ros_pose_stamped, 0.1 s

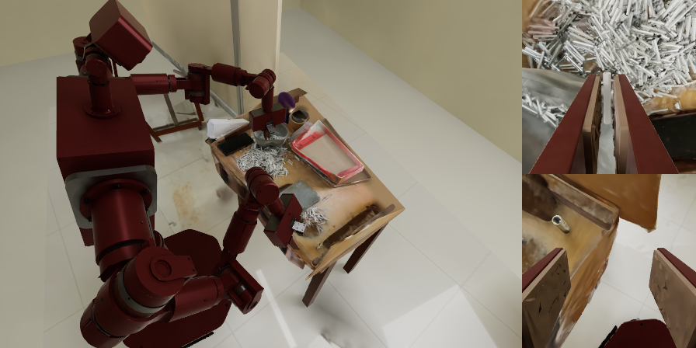R 401 -289 132, 32 -39 -86, -77 -64 0, 42. L 529 193 118, 1 0 -100, -100 1 -1, 5. Camera 135 -580 934, 27 57 -78, 90 -43 0
right_pose: {position: {x: 0.4007, y: -0.2891, z: 0.1318}, orientation: {x: 0.873, y: -0.411, z: 0.237, w: 0.110}}
right_gripper: {position: 0.0420}
left_pose: {position: {x: 0.5285, y: 0.1933, z: 0.1183}, orientation: {x: -0.703, y: 0.711, z: -0.002, w: 0.002}}
left_gripper: {position: 0.0048}

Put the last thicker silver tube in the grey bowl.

right_gripper: {position: 0.0422}
left_pose: {position: {x: 0.5576, y: 0.2404, z: 0.1154}, orientation: {x: -0.713, y: 0.701, z: -0.002, w: 0.002}}
left_gripper: {position: 0.0000}
